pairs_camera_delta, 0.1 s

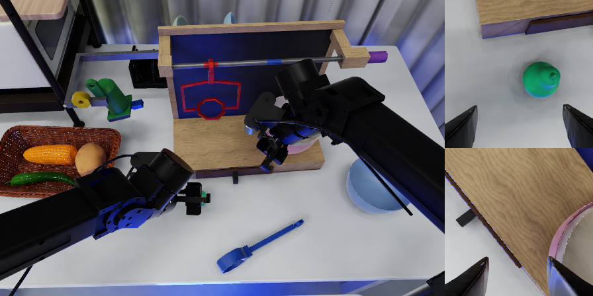R 101 -16 645, -28 19 94, 55 -77 32, 40. L -96 102 641, 16 9 98, 99 1 -16, 61. Camera 699, 3 -55 -84

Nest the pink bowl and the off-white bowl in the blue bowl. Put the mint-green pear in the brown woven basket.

R: position x=+21 y=-3 z=+7 rotation rx=-0.9 ry=-1.0 rz=-3.7 grip=-5 | L: position x=+15 y=+1 z=+9 rotation rx=-2.8 ry=-2.9 rz=+3.7 grip=-3
